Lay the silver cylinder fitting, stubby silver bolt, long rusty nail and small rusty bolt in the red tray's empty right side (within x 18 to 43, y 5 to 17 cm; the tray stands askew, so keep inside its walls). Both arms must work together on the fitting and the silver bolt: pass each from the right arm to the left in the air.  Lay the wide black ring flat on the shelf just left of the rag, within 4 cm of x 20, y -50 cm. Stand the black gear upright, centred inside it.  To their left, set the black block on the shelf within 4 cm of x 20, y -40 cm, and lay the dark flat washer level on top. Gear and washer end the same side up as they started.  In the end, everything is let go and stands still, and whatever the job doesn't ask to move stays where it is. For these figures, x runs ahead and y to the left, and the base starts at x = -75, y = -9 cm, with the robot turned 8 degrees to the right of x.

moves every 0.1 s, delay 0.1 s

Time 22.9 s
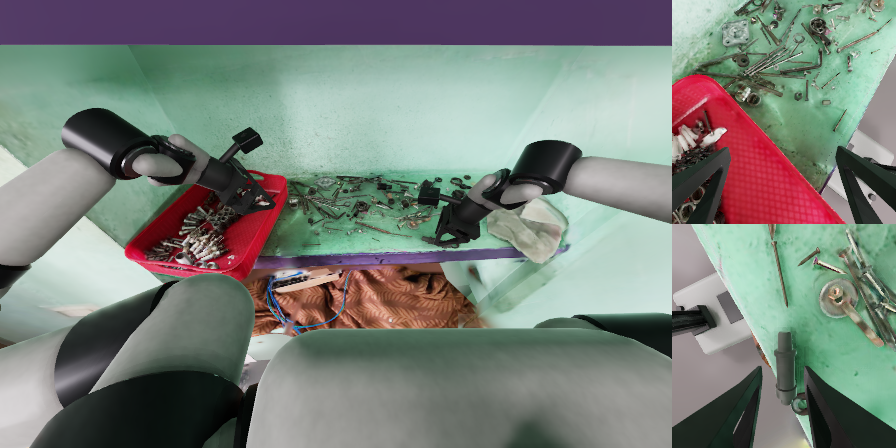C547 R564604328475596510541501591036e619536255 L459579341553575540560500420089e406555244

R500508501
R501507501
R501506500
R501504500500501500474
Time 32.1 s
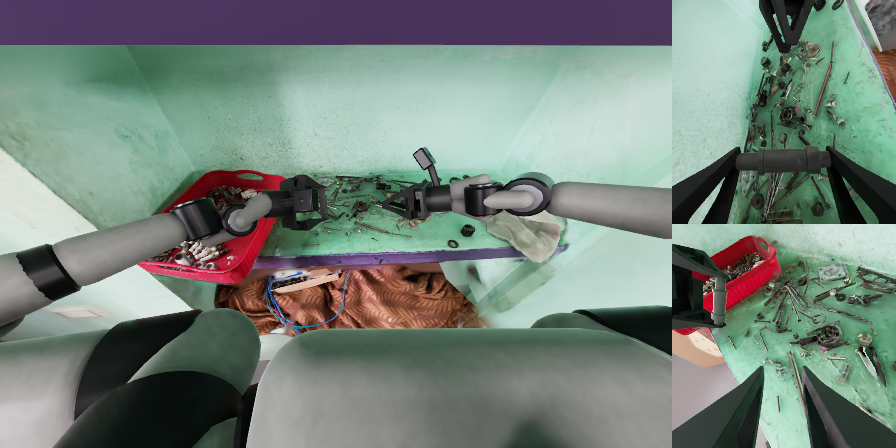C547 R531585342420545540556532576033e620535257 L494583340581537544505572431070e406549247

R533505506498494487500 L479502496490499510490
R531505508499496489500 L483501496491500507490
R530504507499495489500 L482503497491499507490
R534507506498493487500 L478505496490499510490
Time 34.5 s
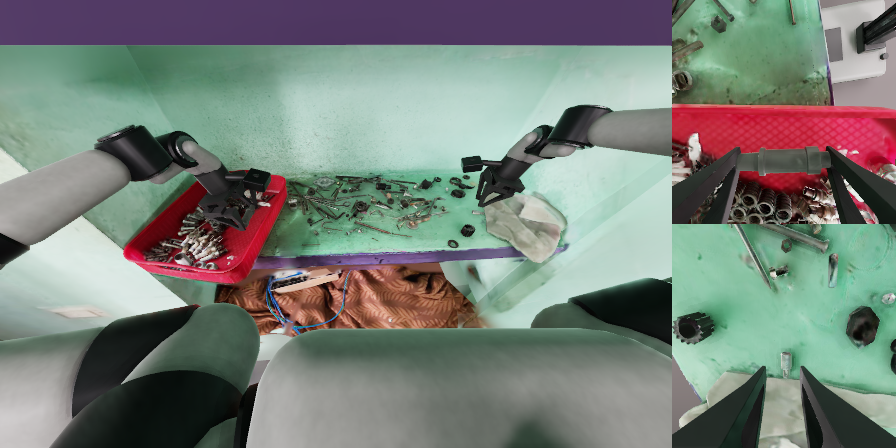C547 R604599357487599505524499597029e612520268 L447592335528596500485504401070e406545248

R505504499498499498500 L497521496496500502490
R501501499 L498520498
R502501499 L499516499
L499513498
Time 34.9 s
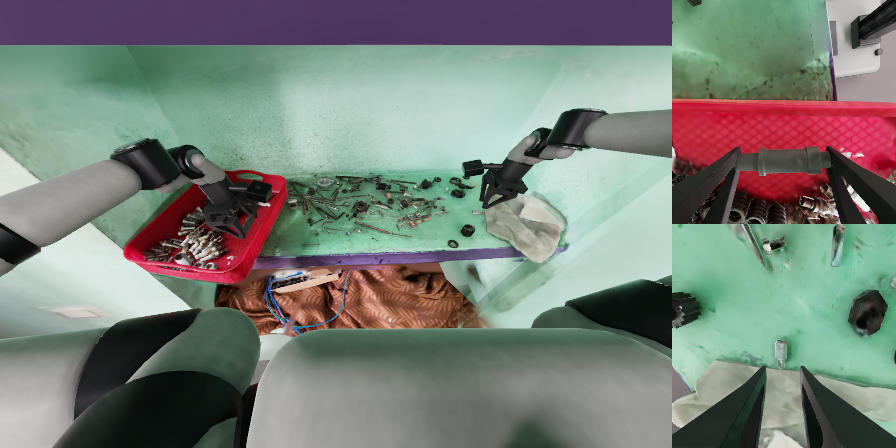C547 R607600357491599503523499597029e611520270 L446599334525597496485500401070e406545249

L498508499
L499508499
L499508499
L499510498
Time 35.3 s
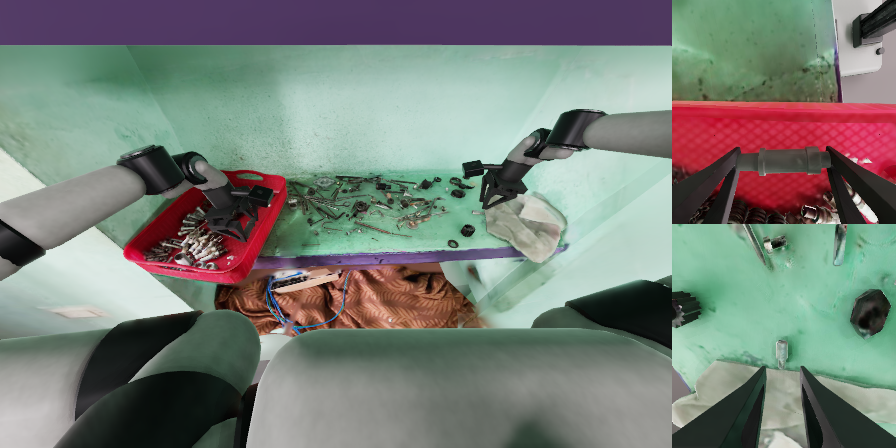C547 R607600357491600503523500597029e611520270 L446602335525597496485500401070e406545249

L499508498
L498507499
L498507499
L498506499499500500514
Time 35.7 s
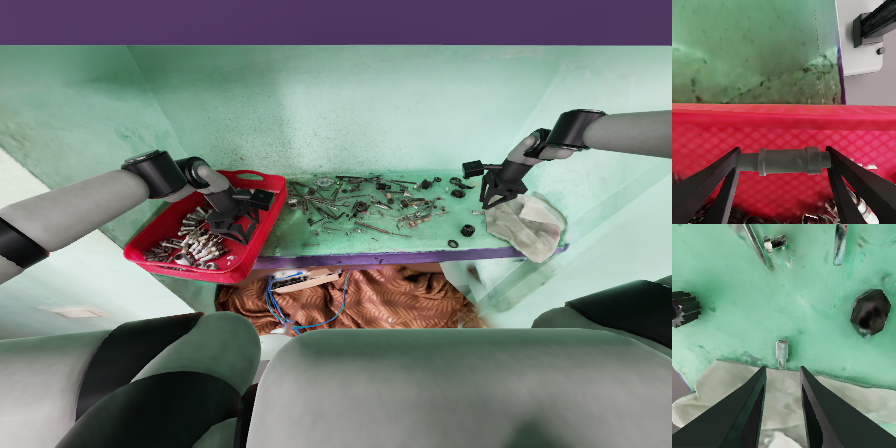C547 R607600357491600502523500597029e611520270 L446604334525597496485500401070e406545249

L499503499499501500511
L499502499499500500508
L499502498
L499502498
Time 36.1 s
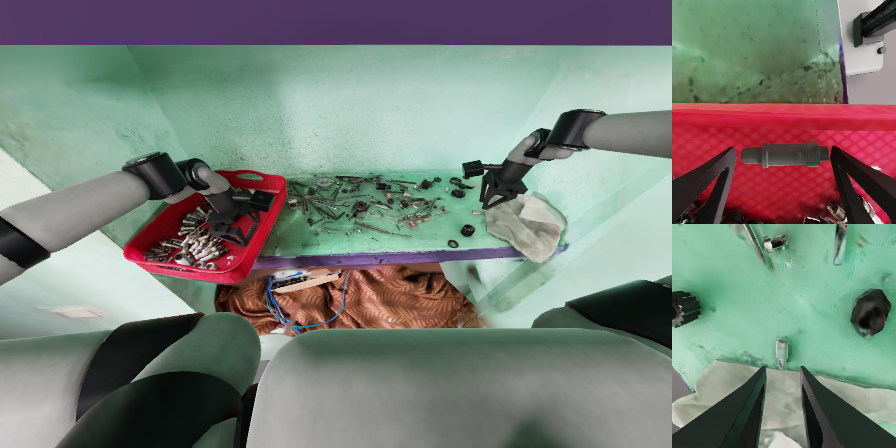C547 R607600357491600502523500597029e611520270 L446605334525597496485500401080e406545249

L500502499
L500501499
hold
hold
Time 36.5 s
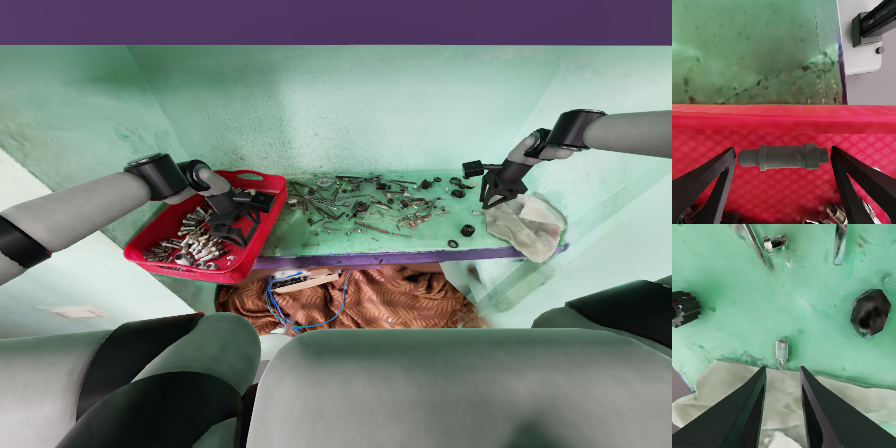C547 R607601357491600502523500597029e611520270 L446606334525597495484499401080e406545250

hold
R498505500500501500500
R497511500500502500500
R497513499501503500500
R498508500
R498505501
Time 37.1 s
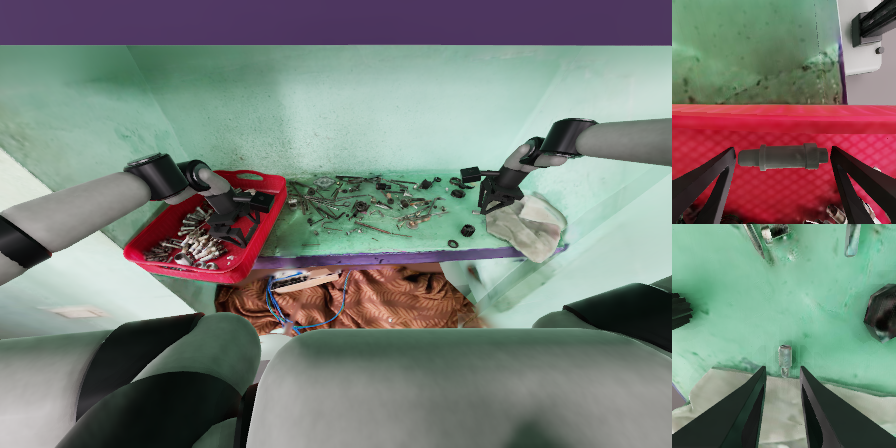C547 R607605356491600502525501597029e611521271 L446606334525597495484499401080e406545250

R499504502
R499507501
R498506502
R498504503
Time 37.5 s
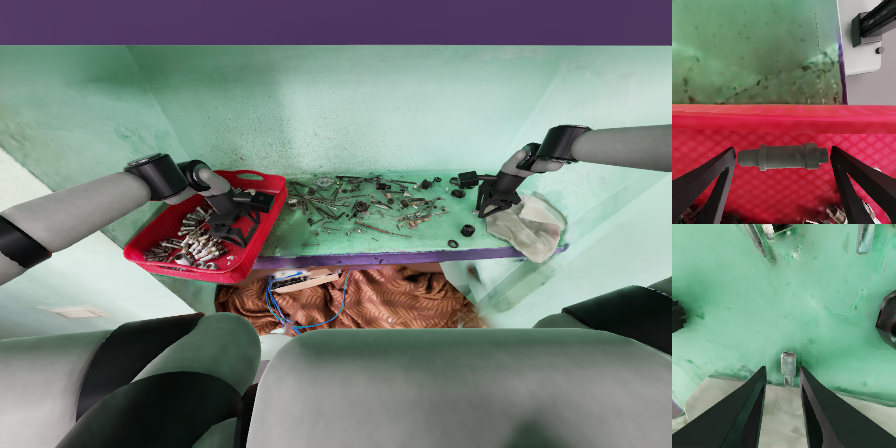C547 R607608355491600501525501597029e611522271 L446606334525597495485499401080e406545250

R498502503
R498502502
R498501501
R498501501500500500477
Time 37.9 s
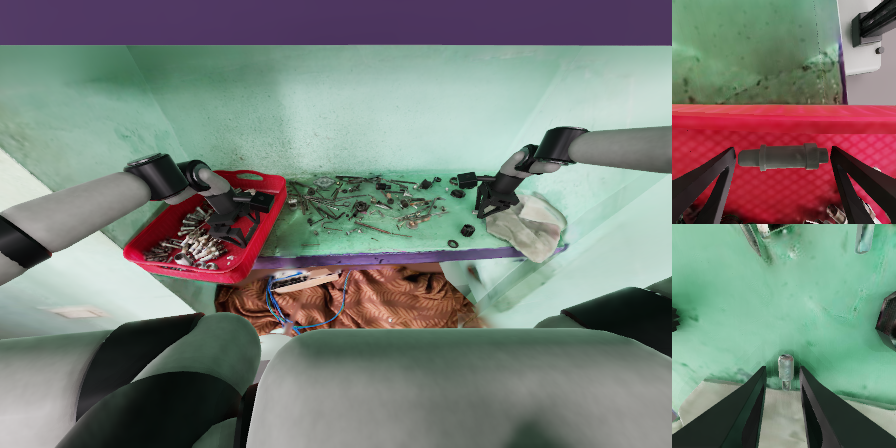C547 R607609356491600502526500597029e610523272 L446606334525597495485499401080e406545250

R499501501500500500477
R498502500500500500489
hold
hold
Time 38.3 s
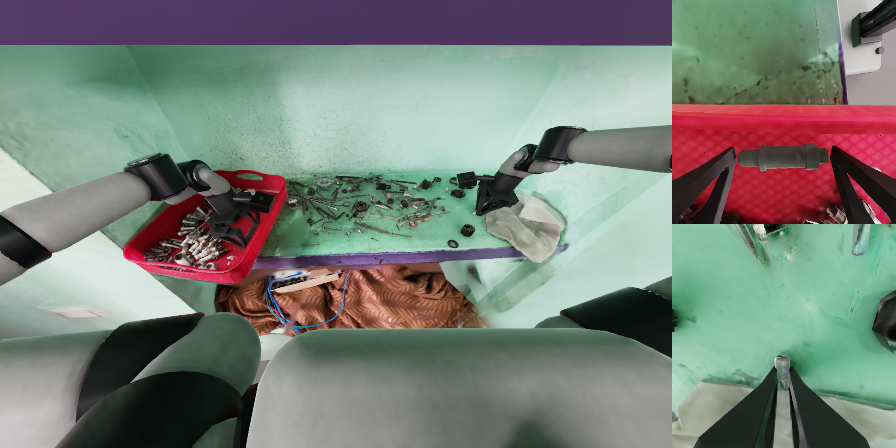C547 R607609356492600503526500597009e610523272 L446606334525597495485499401080e406545250

hold
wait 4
R500481499 L500478500
R500462499 L500457500
R486461500501503505491 L506451503504502498500
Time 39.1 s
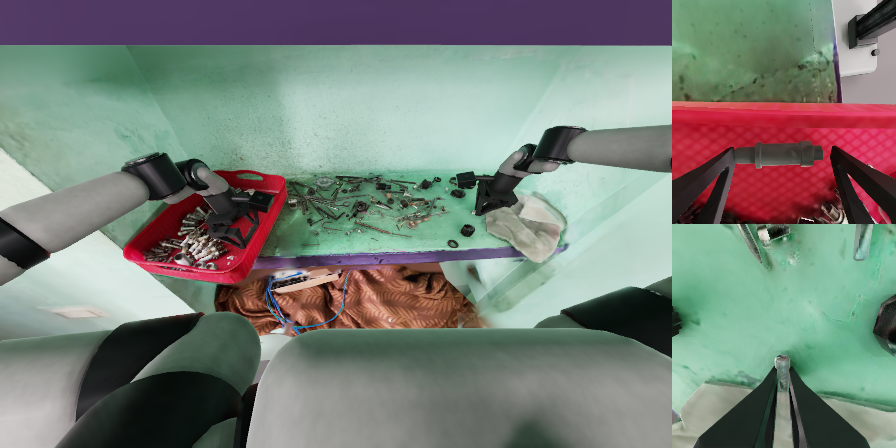C547 R606607355491600501525501597009e610522271 L445603333526596494486497401080e406545249

R474471503504506509491 L512460505507502496500
R463485497502506512491 L515472500506502495500
R464490495501506511491 L519482499507502493495
R466487498502507511491 L522486502510502491495
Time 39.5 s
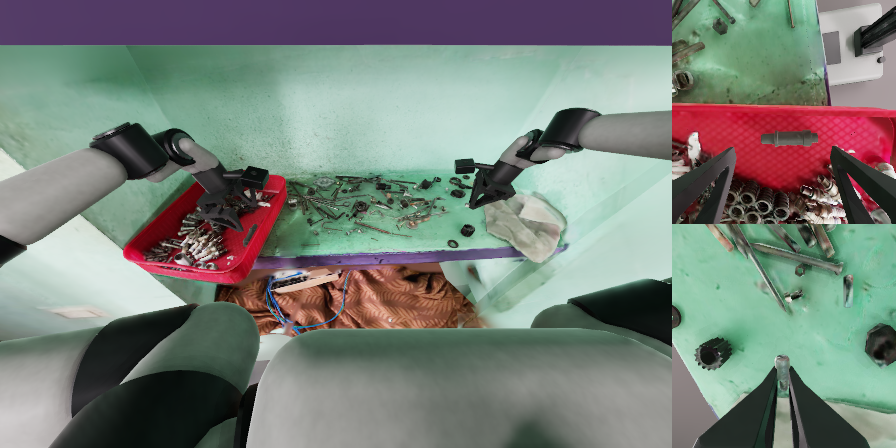C547 R595600354478598503532505595009e612520268 L448590335531595501485506401079e406546247

R465485498503506511491 L524492502511502491500
R466486497503507511491 L523493502511502491500
R466486498503506511491 L524494502510502491500
R465486498503506511491 L524494502510502490500
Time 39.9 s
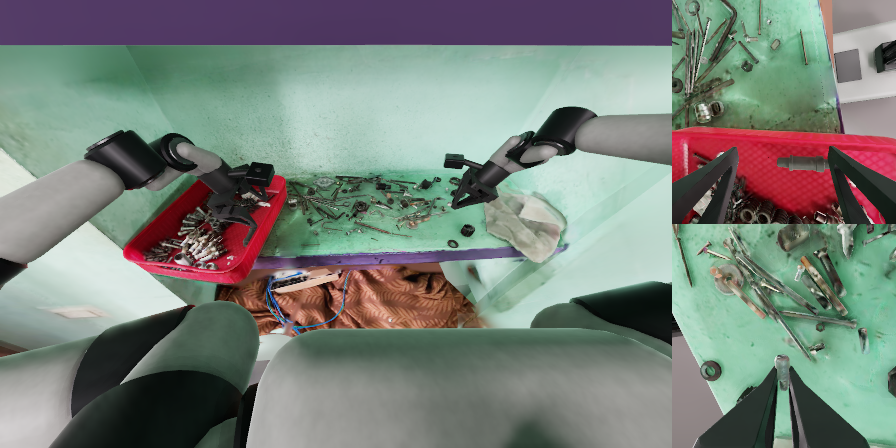C547 R580597352463593508540509591009e613522266 L457587336543590513486520403075e406551243

R466488497502507511491 L524494501511503491493
R465490495501506512491 L523495501511502491493
R466489496502506512492 L524496500510502490500
R466489497502507511491 L524496500509503490500
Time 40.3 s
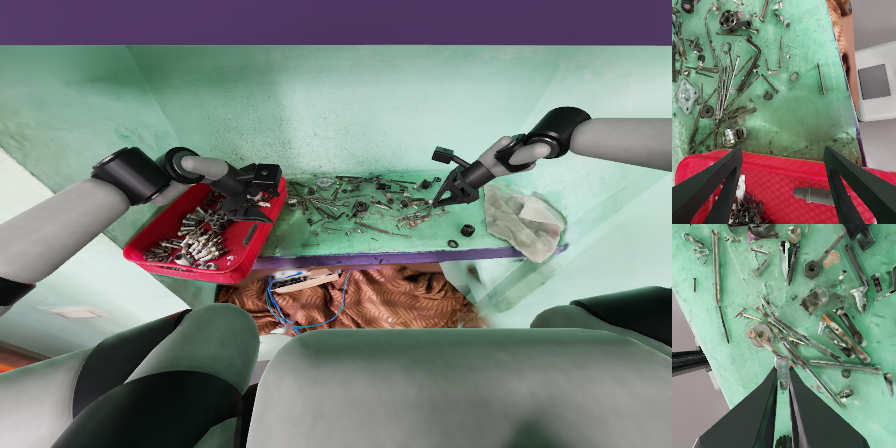C547 R565594350449585513546514587009e615524264 L465585337554581524487536408068e406555240

R466489496502507511491 L524496500509503490500
R466489496502506511491 L524495500510502491500
R466489496502506511491 L525495499510502490493
R464489497502506512491 L525495499510502490493e500498498
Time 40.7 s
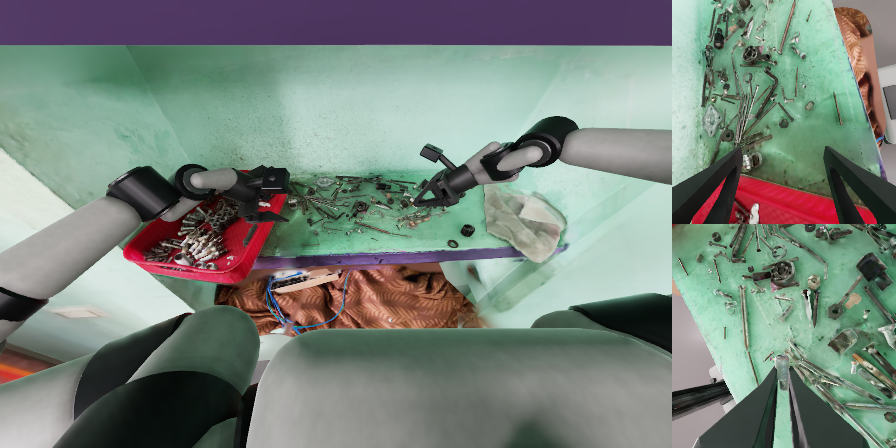C547 R550591348437575520552521583009e615527264 L474584338565569533491549413067e406558238

R464488497503506512491 L523495500510502491500e499495500
R465489497502506511491 L524497500509503492500
R465489496502505511492 L523497500509502491500
R464489497503505511492 L524496499509502491500
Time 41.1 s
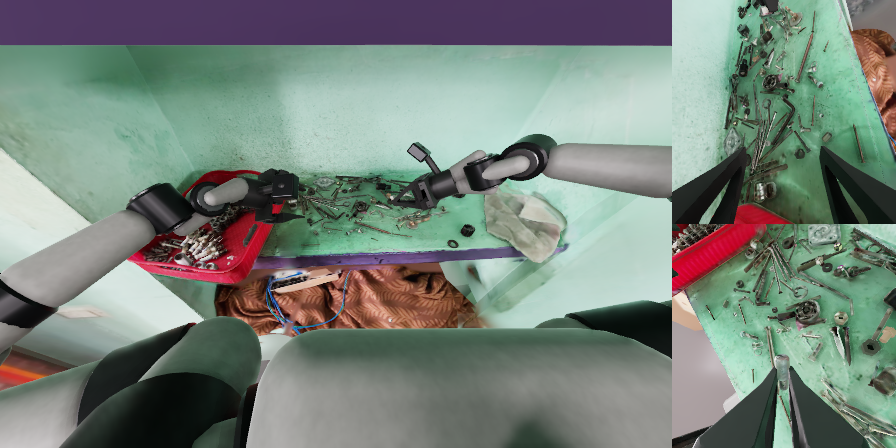C547 R536588346428563528556529578009e615529264 L482583339574554540498561421061e406557239

R464490496502506511492 L525496498510503491493
R464490495502506511492 L525496499510503492493
R467490496502505511492 L523497499509503493500
R479493497502503507492e495494508 L517497497506503496500
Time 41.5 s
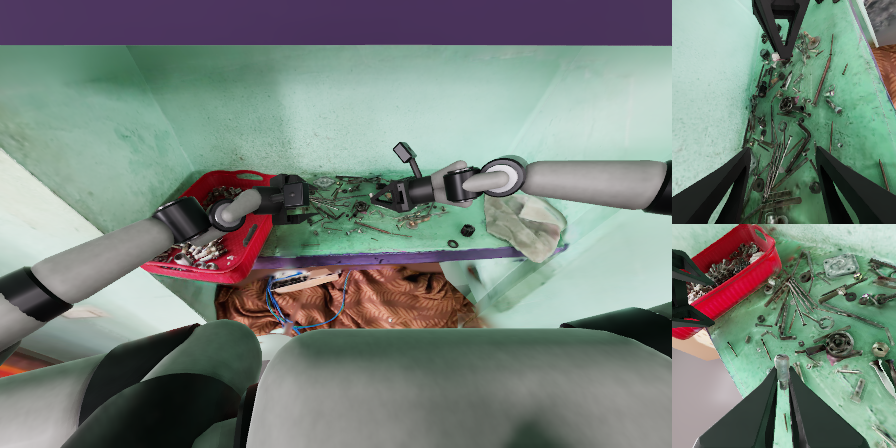C547 R521585345421550536557537573009e614531267 L491581340580538546506571430055e406554242

R483494498502502505492e494492508 L514498497504502496500
R483491500502503504492 L513497499505502495500
R483490500502502505492 L513498498505502496500
R486494499502501504492 L510498498504502498500
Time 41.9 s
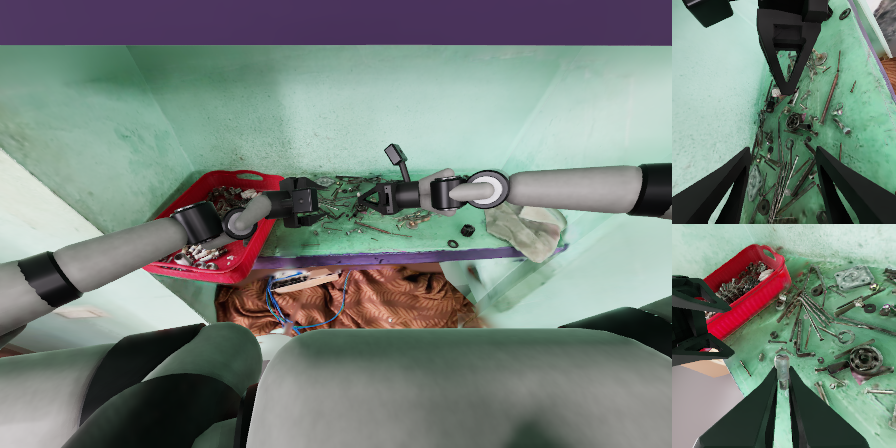C547 R514584344419543540557541571009e612530269 L496581339584530546509575435055e406550247

R489495500502502503492 L508498499503501498500
R490493499502501503492 L506498499502501498500
R491493500501501503492 L506499499502501498500
R492494501e501520498 L505498500502501498500e501487512
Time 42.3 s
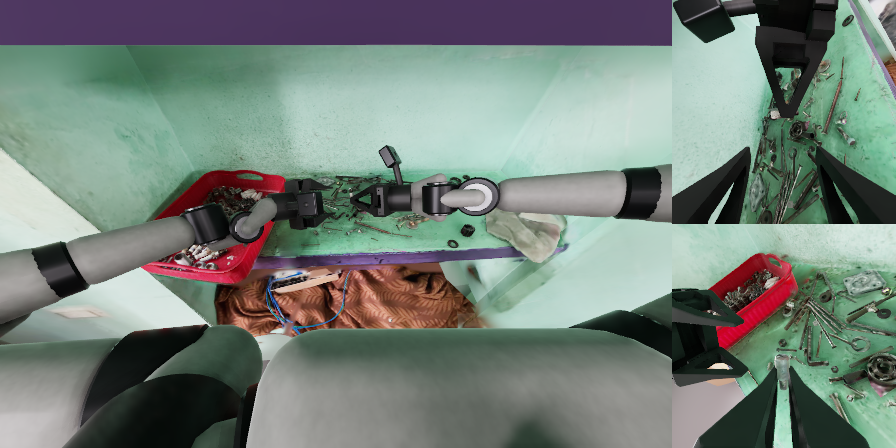C547 R509583342418539542556543570009e611532271 L499580339585526546511577438055e406547251

R496498502500502502492e500516499 L506498499502501498500e501486512
R497498502501502502492 L507494499503502499500
R496494501 L506492499503502499500
R499494503 L503496499
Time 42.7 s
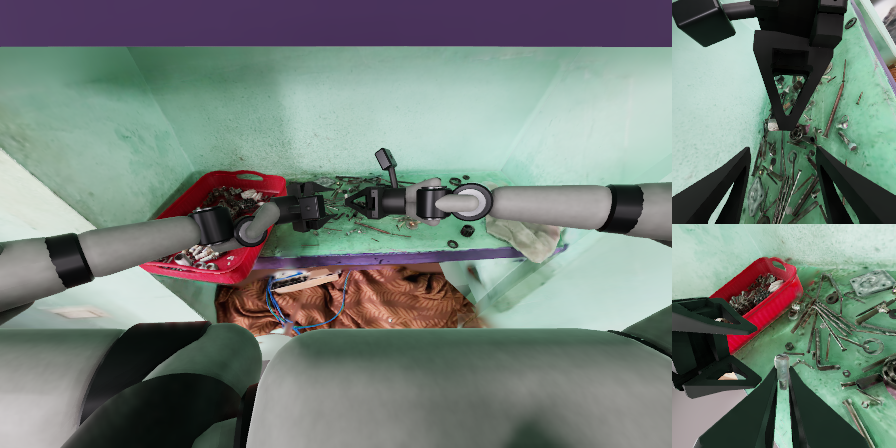C547 R506584342417536543556546569009e611539271 L500582339586523546513578438055e407544254

R500493503 L501496500
R499493503 L502495499
R500494502 L502495499
R500495502 L502496499
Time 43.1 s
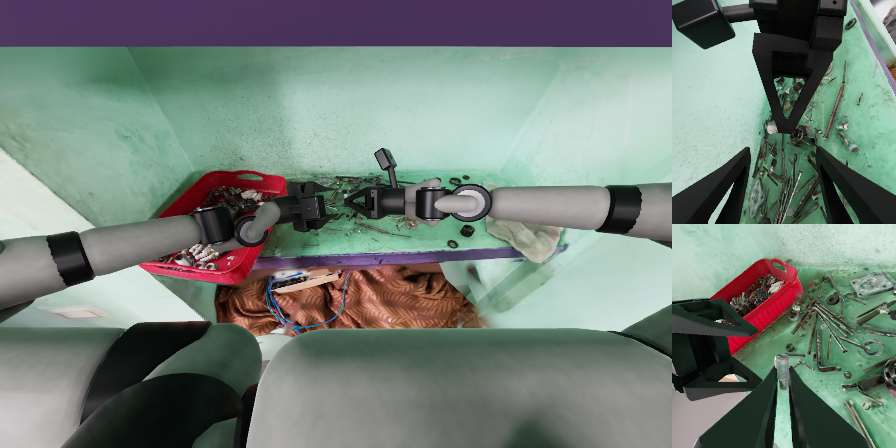C547 R506583342417536543556546569009e611539271 L500581339586523546513578439055e407544254

R500496502 L502497499
R500497502 L501498499
R500498501 L501498499
hold
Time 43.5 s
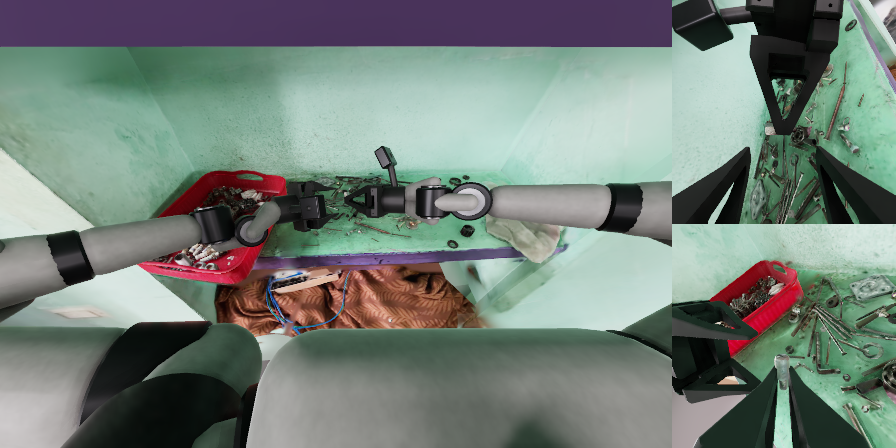C547 R506583342417536544556545569009e611539271 L501581339586522546512579439055e407543255

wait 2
L505500504
L510501507
L511502507
L508504505
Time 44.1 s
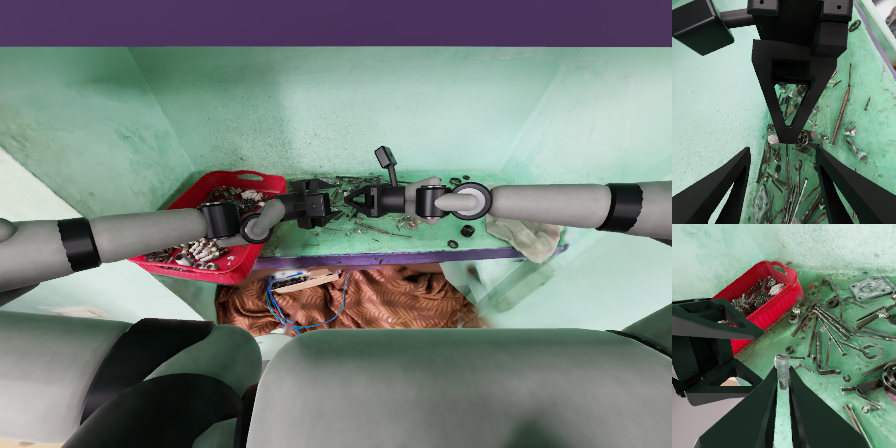C547 R506583342417536544556545569009e611539271 L503580340586522546512579440055e408540259

L507504505
L505502505
L505502503
L505502504
